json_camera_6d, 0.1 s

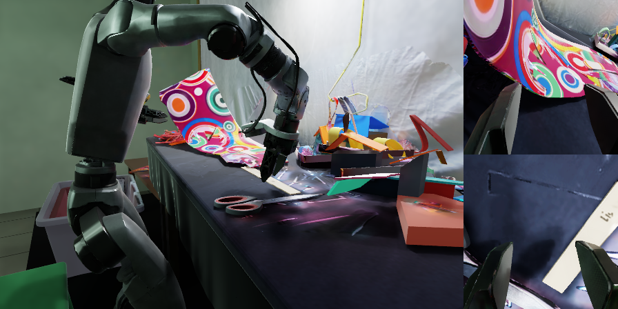R 86 43 664, -22 90 37, 54 -20 82, 49. L -246 -133 1111, 97 14 19, 21 -16 -96, 50. Camera 220, 0 -98 -21
{"right": {"position": [0.086, 0.043, 0.664], "rotation": [-0.811, -0.381, 0.443, 0.541, -0.202, 0.816], "gripper": 0.049}, "left": {"position": [-0.246, -0.133, 1.111], "rotation": [0.108, -0.976, 0.189, 0.210, -0.163, -0.964], "gripper": 0.050}}

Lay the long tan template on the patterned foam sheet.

{"right": {"position": [0.089, 0.038, 0.686], "rotation": [-0.690, -0.449, 0.568, 0.694, -0.187, 0.695], "gripper": 0.050}, "left": {"position": [-0.245, -0.124, 1.127], "rotation": [0.014, -0.974, 0.226, 0.216, -0.218, -0.952], "gripper": 0.049}}
